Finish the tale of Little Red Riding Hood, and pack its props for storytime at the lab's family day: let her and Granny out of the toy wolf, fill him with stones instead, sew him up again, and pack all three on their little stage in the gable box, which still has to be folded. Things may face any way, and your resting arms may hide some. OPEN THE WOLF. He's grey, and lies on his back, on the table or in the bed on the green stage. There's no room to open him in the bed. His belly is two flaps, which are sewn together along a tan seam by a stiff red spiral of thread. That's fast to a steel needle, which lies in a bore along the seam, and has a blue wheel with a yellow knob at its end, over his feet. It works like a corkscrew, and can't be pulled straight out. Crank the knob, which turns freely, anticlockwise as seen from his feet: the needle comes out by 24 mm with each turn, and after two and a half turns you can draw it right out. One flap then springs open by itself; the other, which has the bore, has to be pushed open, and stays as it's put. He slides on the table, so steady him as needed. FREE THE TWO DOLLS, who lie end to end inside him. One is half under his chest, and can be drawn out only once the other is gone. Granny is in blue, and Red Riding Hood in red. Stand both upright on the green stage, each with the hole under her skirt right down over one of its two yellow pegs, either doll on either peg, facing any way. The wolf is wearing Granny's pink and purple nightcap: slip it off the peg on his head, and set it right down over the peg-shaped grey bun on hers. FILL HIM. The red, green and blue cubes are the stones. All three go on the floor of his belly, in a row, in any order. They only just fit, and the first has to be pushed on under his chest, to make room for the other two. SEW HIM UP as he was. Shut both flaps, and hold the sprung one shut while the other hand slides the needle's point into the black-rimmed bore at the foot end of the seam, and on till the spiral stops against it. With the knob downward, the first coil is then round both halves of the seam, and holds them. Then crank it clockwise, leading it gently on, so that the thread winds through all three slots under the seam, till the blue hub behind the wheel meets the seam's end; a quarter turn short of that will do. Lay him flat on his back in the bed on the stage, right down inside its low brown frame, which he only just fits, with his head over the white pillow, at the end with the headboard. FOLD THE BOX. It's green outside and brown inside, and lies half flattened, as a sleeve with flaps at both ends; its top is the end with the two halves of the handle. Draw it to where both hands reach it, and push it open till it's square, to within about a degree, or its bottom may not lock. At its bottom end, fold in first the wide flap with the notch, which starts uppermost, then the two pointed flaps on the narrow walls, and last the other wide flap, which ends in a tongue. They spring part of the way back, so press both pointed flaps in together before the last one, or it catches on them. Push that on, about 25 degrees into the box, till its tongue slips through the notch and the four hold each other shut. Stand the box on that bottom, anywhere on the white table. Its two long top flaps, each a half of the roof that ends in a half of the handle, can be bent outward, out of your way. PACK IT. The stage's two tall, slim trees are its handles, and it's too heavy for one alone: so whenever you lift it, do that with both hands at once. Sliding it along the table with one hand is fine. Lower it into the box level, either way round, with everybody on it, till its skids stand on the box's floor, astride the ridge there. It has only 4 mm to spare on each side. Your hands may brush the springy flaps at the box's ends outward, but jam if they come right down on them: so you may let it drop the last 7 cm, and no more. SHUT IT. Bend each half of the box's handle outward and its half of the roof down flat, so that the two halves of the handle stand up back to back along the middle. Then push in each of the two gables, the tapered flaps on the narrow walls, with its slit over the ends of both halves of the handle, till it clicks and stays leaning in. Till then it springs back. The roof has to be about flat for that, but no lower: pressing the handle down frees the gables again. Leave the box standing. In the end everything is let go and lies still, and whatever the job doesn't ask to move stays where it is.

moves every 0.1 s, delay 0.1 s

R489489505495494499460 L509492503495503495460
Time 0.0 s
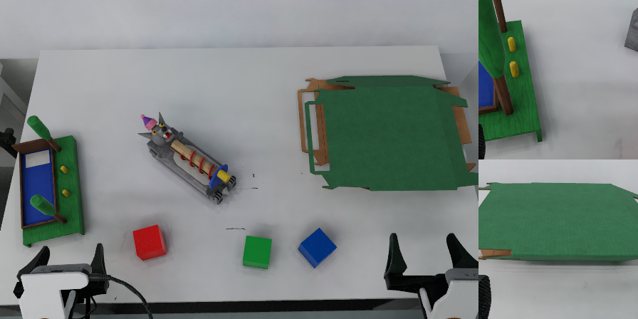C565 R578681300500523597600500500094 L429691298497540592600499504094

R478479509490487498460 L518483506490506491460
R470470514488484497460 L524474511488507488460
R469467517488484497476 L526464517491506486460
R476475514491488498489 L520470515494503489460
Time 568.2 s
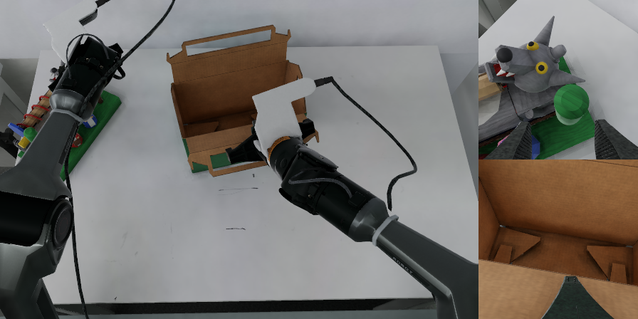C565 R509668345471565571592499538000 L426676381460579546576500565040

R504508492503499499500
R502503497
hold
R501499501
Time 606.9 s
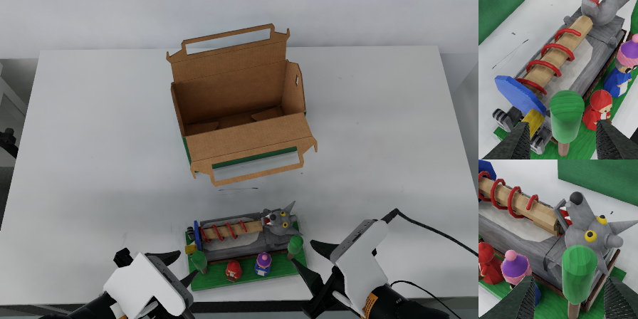C565 R528678293441555560573505568044 L480677288559559555569498428042

R501498504505499497500
R502498504505499497500
R502497504505499497500
R502497504505499497500
R502498504505499497500
R502498504505499498500
R502497504505499498500
R502498504505499497500
R502498504505499497500
R502498504505499497500
R500497503506498497500
R498496503507496497500
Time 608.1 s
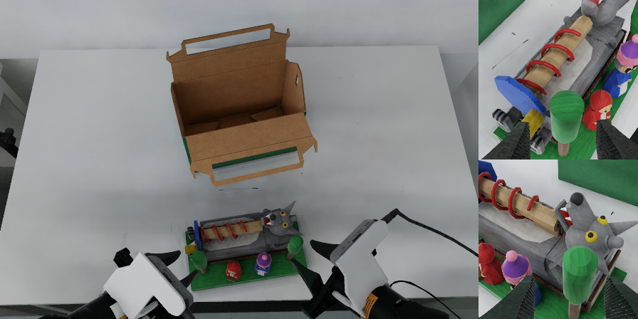C565 R528678292441555560573505568044 L480677288559559555569498428042

R499496503506497497500
R500496504506498497500
R500496504506498497500
R501496504506498497500
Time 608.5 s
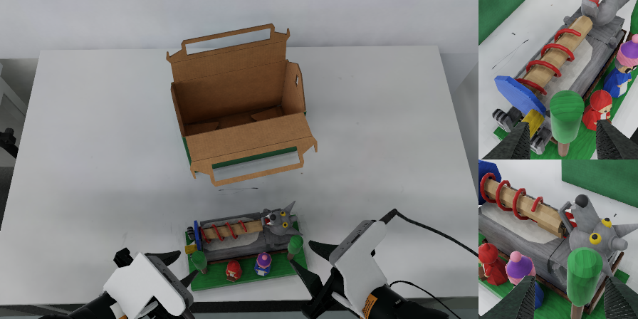C565 R527678292440554559572504569044 L480677288559559555569498428042

R501496504506498498500
R501496504506498498500
R500496504505499497500
R501497504505499497500
R501496505506499497500
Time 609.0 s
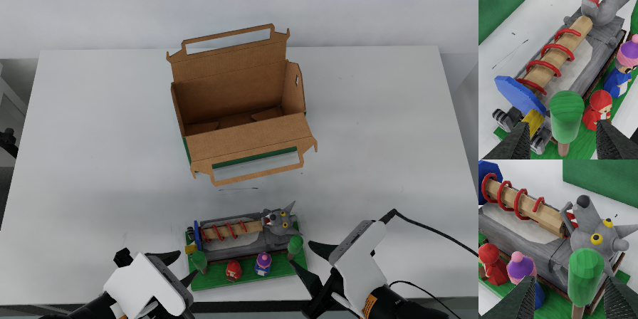C565 R527678292440554559572504570044 L480677288559559555569498428042

R502496505506499497500
R502496505506499497500
R502496505506499498500
R502496505505499497500
R502496505505499497500
R501497505505499497500
R501496505505499498500
R501495504505499499500
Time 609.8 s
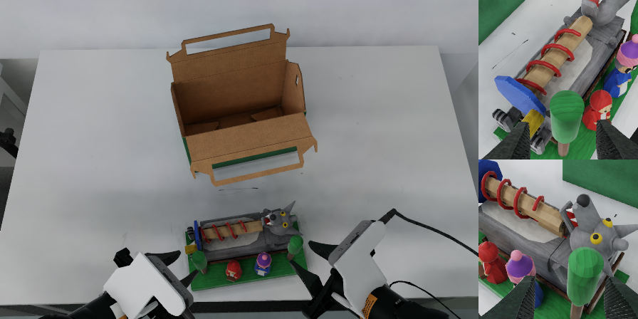C565 R527678292440554559572503570044 L480677288559559555569498428042

R501495504505499498500
R500496504505499498500
R500496504505499498500
R501496504505499498500
R501495504505499498500
R501495504505499498500
R501496504505499498500
R501496504505499498500
R499500509505500498500 L503504504
R497503513505501498500 L506508507
R495505515504501498500 L508510508
R495507514504500497500 L507511507500500501500
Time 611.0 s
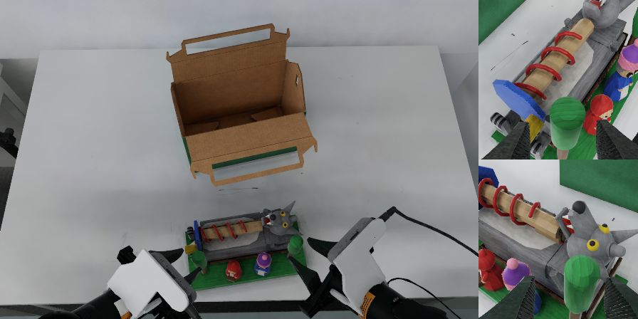C565 R526678294440553560573504569044 L482678289559559555570497428042

R497507512504500497500 L505510506
R499505508504499497500 L502507504
R500505508504499497500 L501506504
R500506508504500496500 L501507504
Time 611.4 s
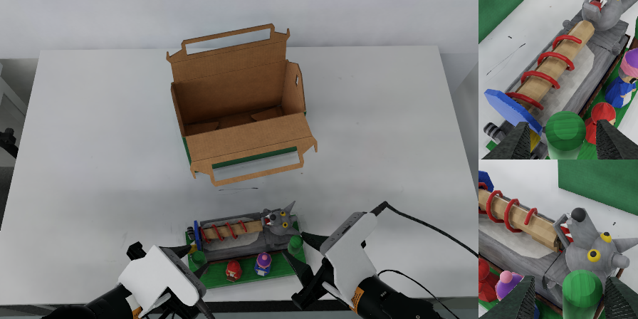C565 R524679296440553560573504568044 L484680291559560555570498428042

R499506509503500496500 L501509505
R499506510503500497500 L502509505
R501504508504500497500 L500506503
R502502507504501497500 L498504502
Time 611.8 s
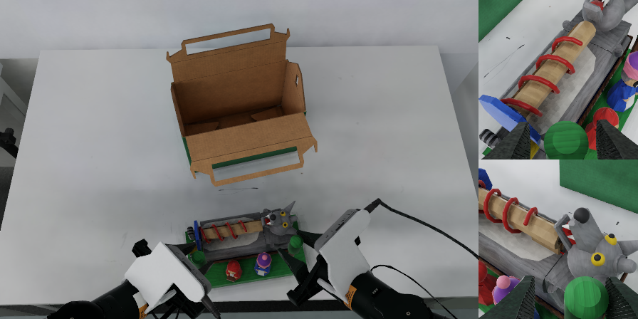C565 R523681298440553559572505569044 L486681292559560555569498428042

R505502506504501496500 L496503501
R505501505504501497500 L496503501
R505500505504501497500 L495503501
R506500505504501497500 L495503501
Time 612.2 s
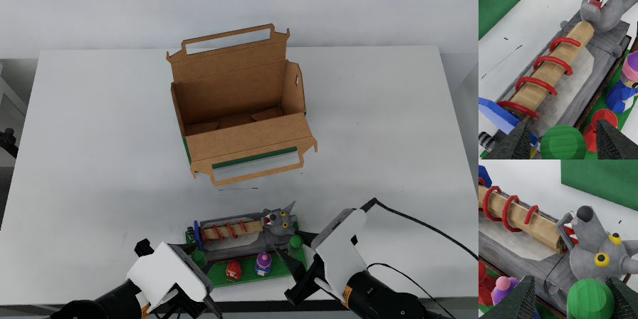C565 R522682298440554559572505569044 L487682292559560554569498428042

R506500505504501496500 L495503501
R506500505504501496500 L495503501
R506500506505501496500 L495503501
R505500505505501497500 L495503501
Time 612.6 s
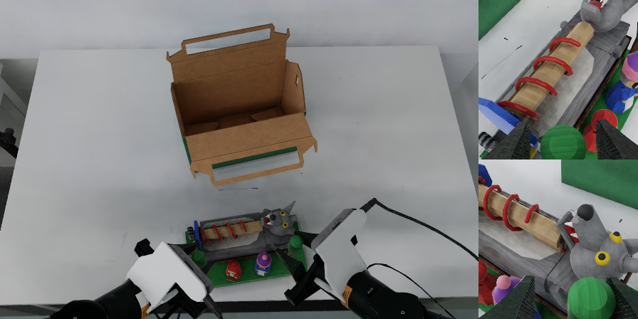C565 R522682298440554559572505569044 L487682292559560555569498428042

R505500505505501497500 L495503501
R505500505504501497500 L495503501
R505500506504501496500 L496503501
R505500506504500496500 L497502501
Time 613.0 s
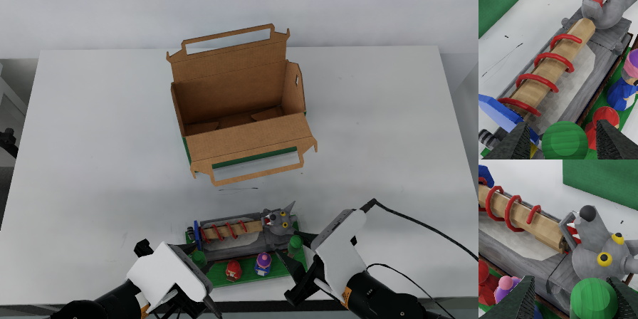C565 R522682298440554559572505569044 L486682292559560554569498428042

R505500506504501496500 L497502501
R506499506504501497500 L497501501
R506499506504501497500 L497501501
R505499506504501497500 L498501501
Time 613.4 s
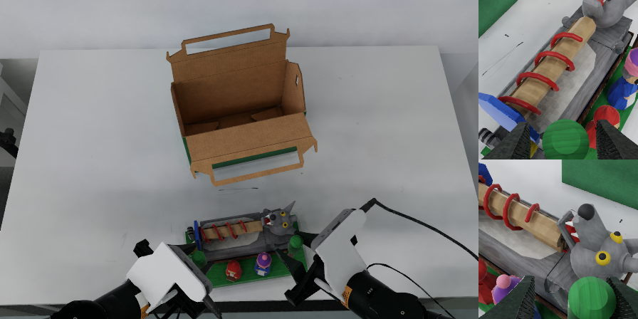C565 R522683298440554559572505569044 L486683292558560554569498428042

R505499506504501497500 L498501501
R506499506504502497500 L497501501
R506499506504502497500 L497501502
R506499506504502497500 L497501502
R505499505504501497500 L498501501
R505499505504501497500 L498501501
R505499505504501497500 L498501501
R505499505504501497500 L498501501
R505498505504501497500 L498501501
R504497505504501498500 L498501501
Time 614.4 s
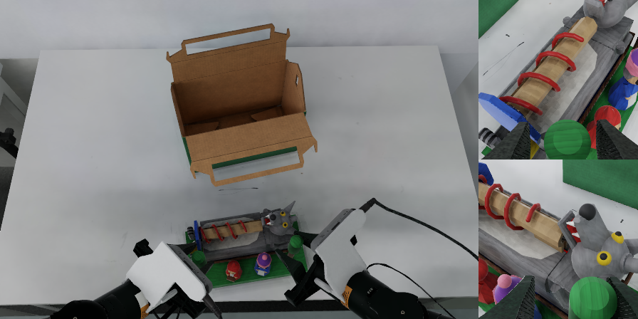C565 R522683298440554558572505570044 L486683292558560555569498428042

R504497505504501498500 L498501501
R504497505504501498500 L498501501
R504498505504501498500 L498501501
R504498505504501498500 L498501501
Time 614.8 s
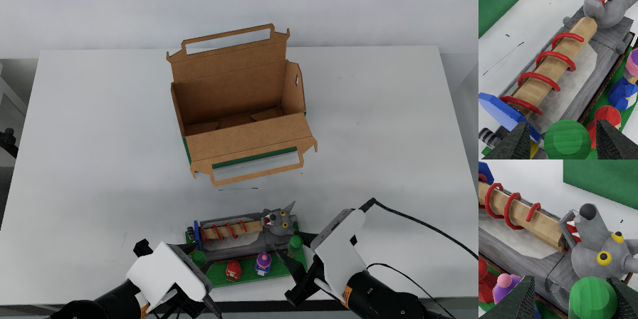C565 R522683298440554558571504570044 L486683292558560555569498428042

R504498505503501498500 L498501501
R504498505503502498500 L498501500
R504498505503501498500 L498501500
R504498505503501498500 L498500501
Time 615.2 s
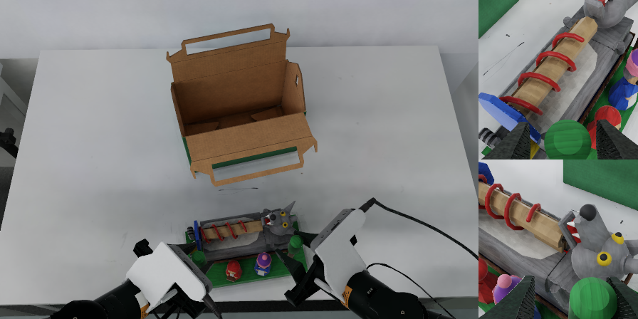C565 R522682298440554559571504570044 L486683292558560555570498428042

R504498505503502498500 L497501501
R504498505503502499500 L498501501
R504498505503502499500 L498501501
R504498505503502498500 L498501501
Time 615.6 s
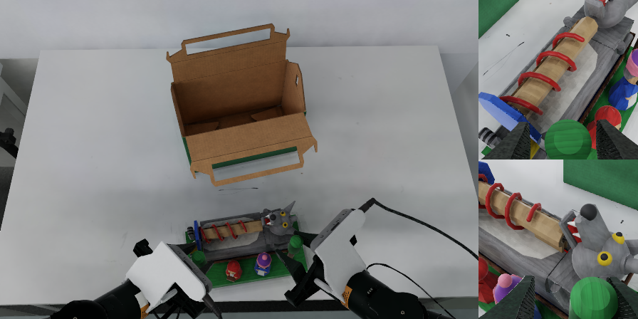C565 R522682298440554558571504570044 L486683292558560555570498428042

R504498505504501498500 L498500501
R505498505504501498500 L498501500
R505498505504501498500 L498501500
R505498505503501498500 L498501501
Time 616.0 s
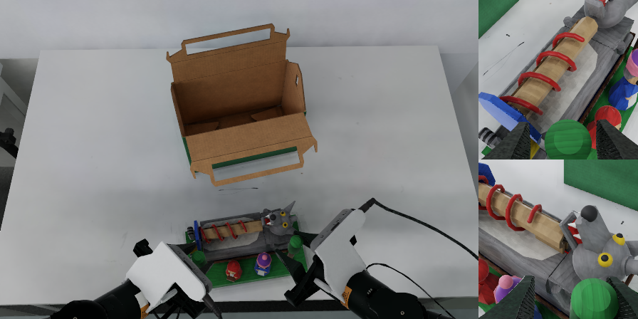C565 R522682298439554559571504570044 L486683292558560555570498428042

R505498505503502498500 L498501501
R505498505503501498500 L498501501
R504498505503501498500 L498501501
R504498505504501498500 L498500501
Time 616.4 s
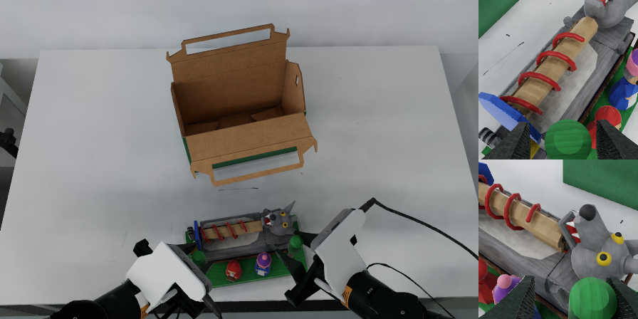C565 R522683298440554559571504570044 L486683292558560555570498428042

R504498505503502498500 L498500500
R504498504503501498500 L498500501
R504498505503501498500 L498501501
R504497505503501498500 L498501501
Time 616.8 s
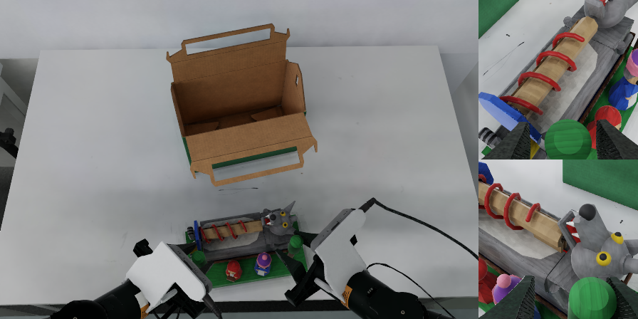C565 R522683298440554559571504570044 L486683292558560555570498428042

R504497505503502499500 L498501500
R503497505503502499500 L498501501
R503497505503502499500 L498501501
R504497505504501498500 L498501501
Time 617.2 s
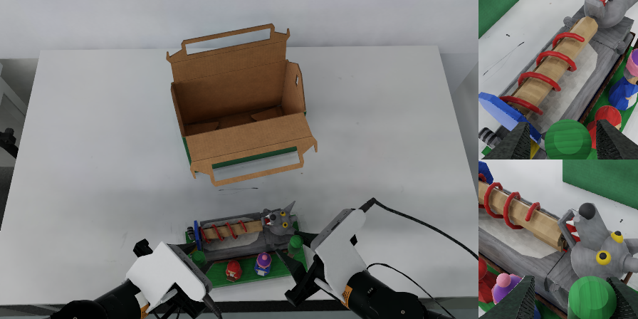C565 R522683298440554558572504570044 L486683292558560555570498428042

R504497505504501498500 L498500501
R504497505504501498500 L498500501
R504497505504501498460 L498500500501500500460
R504497505504501498460 L498501500501499500460
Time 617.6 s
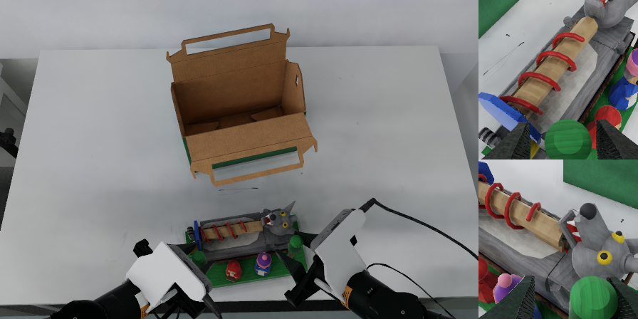C565 R522683298440554559572504569036 L486683292558560555569498428034

R503497504504500498471 L498501501500499501474
R501497502503499499478 L497501501500499501479
R500498502503499499478 L498501501500499501479
R500498502503499499478 L498501501500499500479
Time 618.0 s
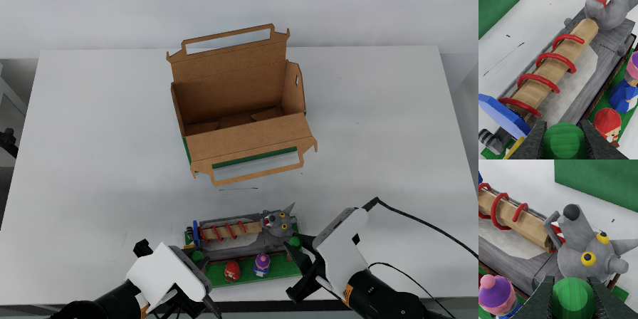C565 R523683299442554560573503568022 L486683292558560555569498428022

R501498502 L498501501
R501498502 L498500501
R501498502 L498501501
R501497501 L498501501
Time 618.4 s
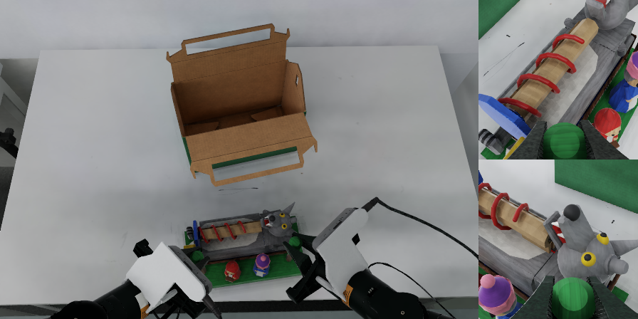C565 R523683299442554561573502568022 L486683292558560555569498428022

R501498501 L498501500
R500498502 L498501500
R501498502 L498501501
R501497502 L498501501
R501497502 L498501501
R501498501 L498501501
R500498501 L497501501
R501498502 L498501501
R501498502 L498501501
R501498502 L498501501
R501498501 L498501501
R501497501 L498501501
R501498502 L498500501
R501498502 L498500500
R501497502 L498501500
R501498501 L498501501
R501498501 L498501501
R501498502 L498501501
R501498502 L498501501
R501497501 L498501501
R501498501 L498500501
R492474499504496503490 L506477499502503497490
R483451496506492507490 L514453498504506493490
R480432498508491509490 L515438498505506492490
R478418500511491512490 L515427500507506490490
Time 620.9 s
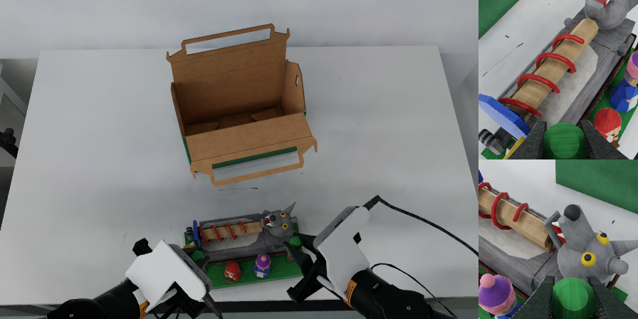C565 R523679299442555560573502569022 L486679292558561554569498428022

R478415499510492513490 L515425499507506489490
R479414498510492513490 L516425497506506489490
R479431496509492513490 L517441495505507489490
R482436495507493512490 L515444495504506490490
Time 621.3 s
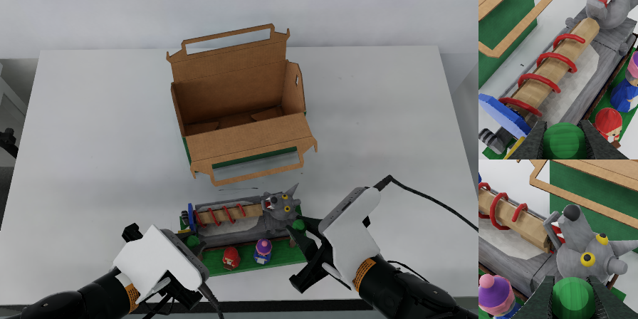C565 R523664301442553562573499568022 L486664294557559557570501429022

R486437496506495511490 L512444495503505491490
R489433496505496510490 L510440496503504492490
R492435497504497508490 L508440496503503493490
R494439497502498506490 L505444497502503495490
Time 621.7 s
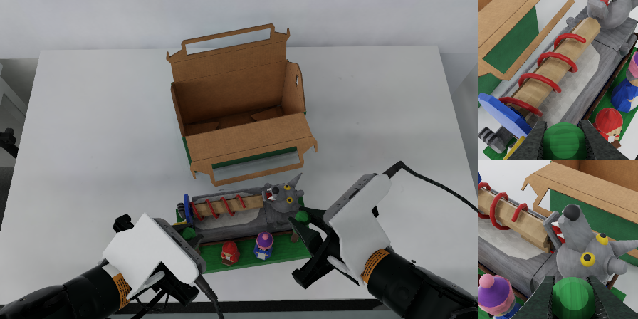C565 R523652301442553562573500568022 L486653294557560556570500429022

R496443497501499505490 L502447498501502497490
R498448498500499504490 L501450498501502499490
R500452499500500502490 L499452499501501500490
R499464501 L499465501503501499490
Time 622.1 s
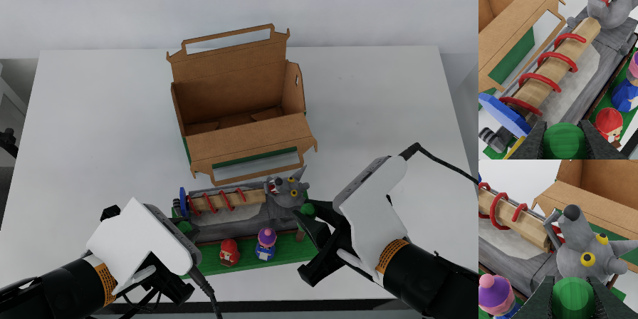C565 R523639299443557559573503568022 L486639292557563553571496429022

R499476502503500503490 L500477503505502499490
R498484504504499503490 L500486504506502499490
R498485504505499503490 L500488505506502499490
R498485505506499503490 L500487505507502499490
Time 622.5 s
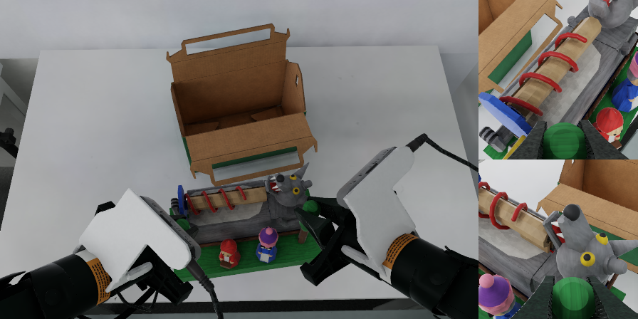C565 R523635298443559557573505568022 L486635291556564552571494430022

R498484505506500503490 L500487506508502499490
R498484505506500503490 L500486506508502499490
R498484505506499503490 L501486506507502499490
R498483505506499503490 L501486506507502499490
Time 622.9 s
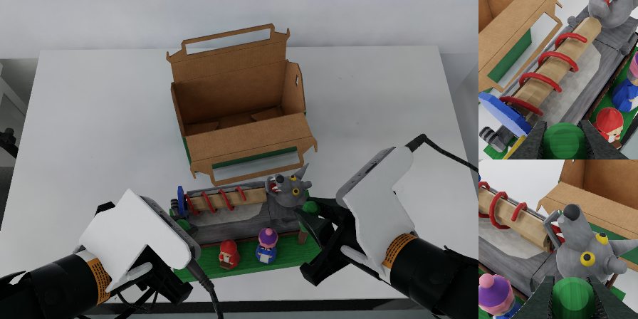C565 R523636298443559557573505568022 L486636291556565551571494430022

R498483505506499503490 L500486506508502499490
R498484505506499503490 L500487506508502499490
R498484505507499503490 L500487506508502499490
R498483505507499503490 L500487506508502499490
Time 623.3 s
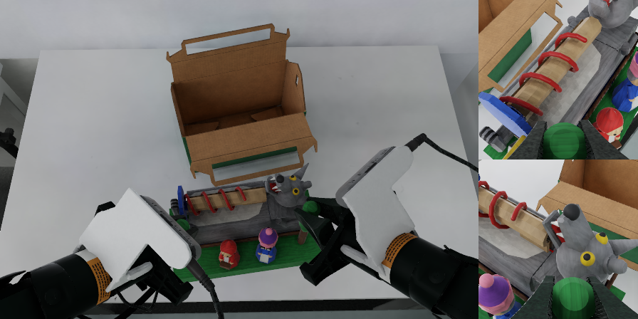C565 R523636298443560557573505568022 L486635291556565551571494430022

R498483505507499504490 L500487506508502499490
R498483505507499504490 L501487506508502499490
R498484505507499503490 L501487506508502499490
R498484505507499503490 L500487505507502499490
R498484505507499504490 L500487505507502499490
R498483505506499504490 L500487505507502499490
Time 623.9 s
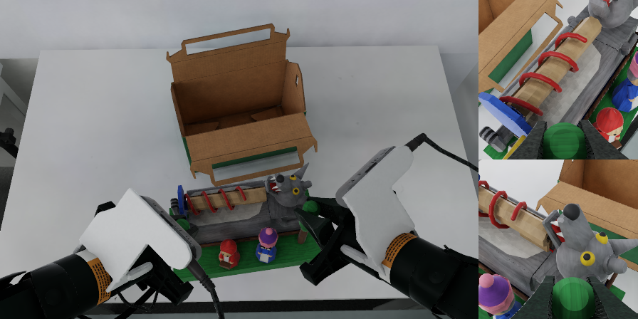C565 R523636298443560557573505568022 L486635291556565552571494430022

R498483505506499504490 L500488505507502499490
R498484505507499503490 L500488505507502499490
R498483505507499503490 L500487505507502499490
R498483505507499504490 L500487505507502499490
R498483504507499504490 L500487505507502499490
R498483505507499504490 L500487505507502499490
R497470507506499504490 L500474507507502498490
R497456510506499504490 L500461509506502498490
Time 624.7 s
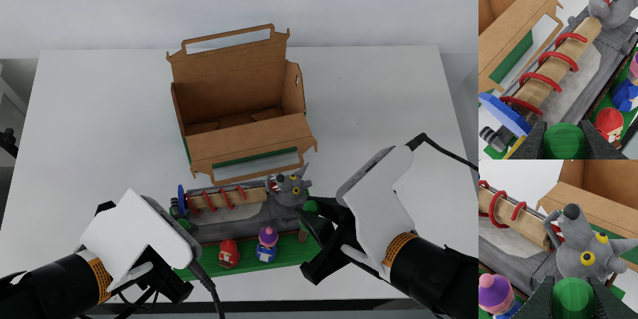C565 R523635298443559557573505568022 L486635292556564552571495430022

R496455522506498505490 L501461520505502497490
R495463532505497506490 L503468529504502496490
R495474526504497506490 L503479522503502496490
R494474528505497507490 L505480524504503495490
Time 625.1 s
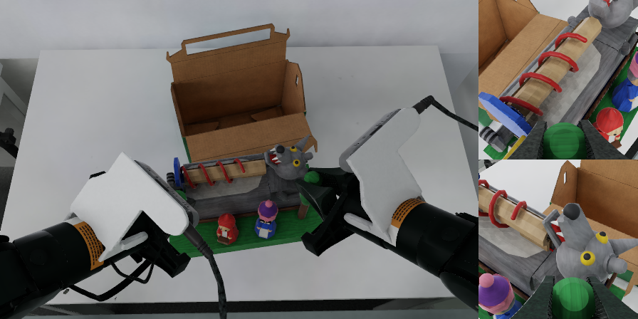C565 R523627306443559557573504568022 L485627299555564553572496430022

R493471533507497508490 L506477530506503494490
R494472527508497508490 L506478524506503494490
R494469529509497508490 L508476526507503493490
R494465533510497509490 L508472529508503492490
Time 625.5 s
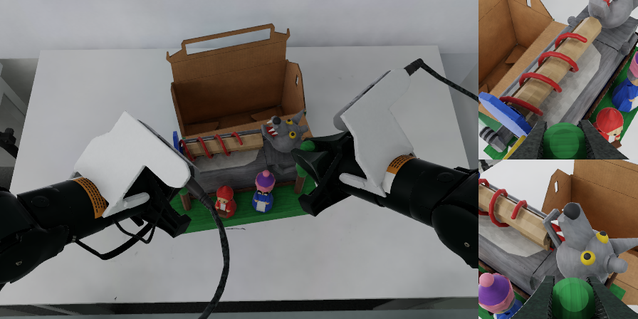C565 R522627315442560555572506569022 L485626308554565553572496431022

R494465526510497509490 L508472522508503491490
R494463527510497509490 L509471524508503491490
R494459530511497509490 L510467527508503490490
R495460522511497509490 L510468520508504491490
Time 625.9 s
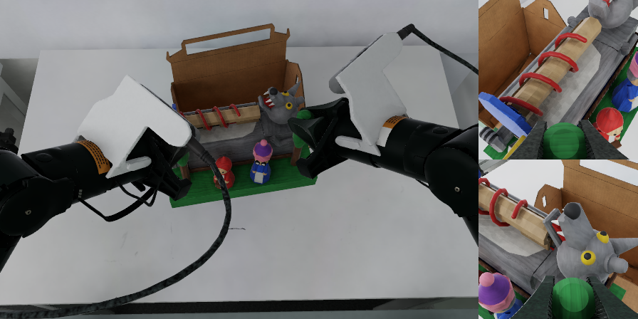C565 R522625327440559554570506571022 L484624319553565555573497432022

R495461524510498509490 L509470522507503491490
R495462527509498508490 L508471525506502491490
R495462521509498508490 L509472519506502491490
R496463523509498508490 L508473522506502492490
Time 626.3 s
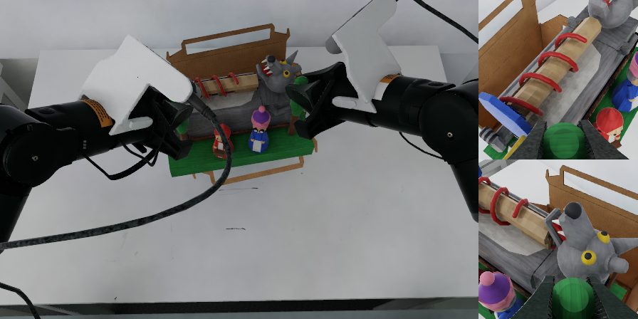C565 R521623338439558554569505572022 L484622330552564556574498433022

R496463527509498507490 L507473525506501492490
R496463521509498507490 L508474520506501492490
R497463521510498507490 L507474520506501493490
R498462520510498507490 L507474520506501493490
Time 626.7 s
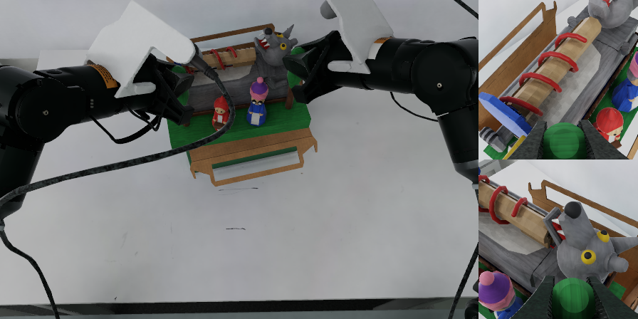C565 R521623349439559553568506573022 L484622340550565557575499434022

R498460519511498506490 L506473519506501493490
R498459509511498506490 L507473509506502492490
R498458504512498506490 L506473505506502492490
R499457502512498506490 L506472503506502492490
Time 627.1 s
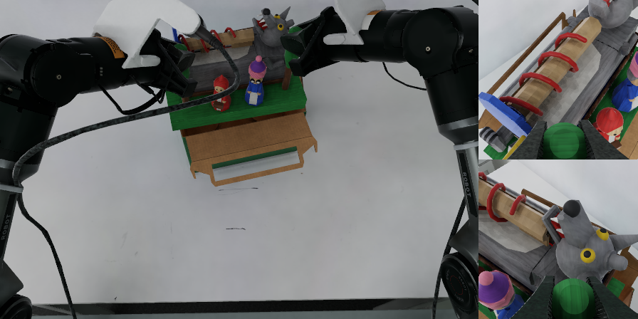C565 R521625359439560551568507573022 L483622349548566558576500435022

R499456502513498506490 L506472503506502492490
R500456500513498506490 L506472501506502492490
R500456497513498506490 L506472499506502492490
R500455496513498506490 L506471497506502492490
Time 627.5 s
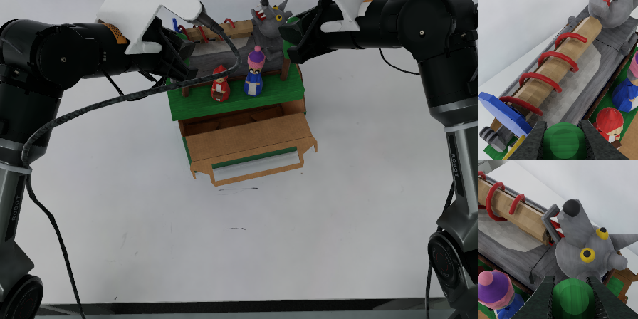C565 R520625363439561550568507573022 L483623354547567558577501436022

R500453495513498506490 L506470496506502492490
R500452495513498505490 L506470496506502492490
R500453493513498505490 L506470494506502492490
R501453489514499506490 L506470491506502492490
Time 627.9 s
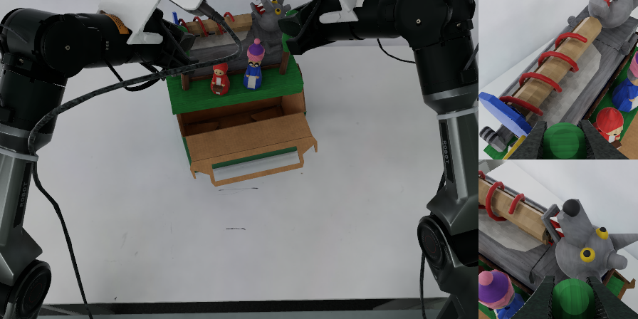C565 R520626367439561550567507574022 L483623357547567558577501436022

R502454485513499506490 L507471488506502492490
R502454484513499505490 L507471486506502492490
R502452484514499505490 L508469486506503491490
R502451484514499506490 L508469486507503491490
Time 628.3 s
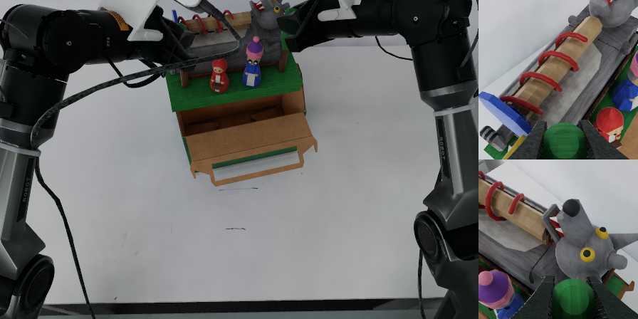C565 R520626368439561550567508573022 L483623358546567558577501437022

R502451484514498506490 L508469486507503491490
R502452484514498505490 L507469486507502492490
R502452484514499505490 L507469486507502492490
R502451484514499505490 L508469486507502491490
R502451484514498506490 L508469486507503491490
R502451484514498506490 L508469486507503491490
R502451484514499505490 L508469486507503491490
R502451484514499505490 L507469486507502492490
R502451484514498506490 L507469486507502491490
R502451484514498506490 L508469486507502491490
R502451484514499505490 L508469486507503491490
R502451484514499505490 L508469486507503491490
R502451484514498506490 L508469486507503491490
R502451484514498506490 L507469486507502491490
R502451484514499505490 L507469486507502491490
R502451484514499505490 L507469486507502491490
R502451484514498506490 L508469486507503491490
R502451484514498506490 L508469486507503491490
R502451484514499505490 L507470487506502492490
R502451484514499506490 L507470487506502492490
R502453484513499505490 L506472487506502493490
R501455484512499505490 L505473488506502493490
R501454484512499505490 L505473488506502493490
R501454484513499505490 L505473488506502493490
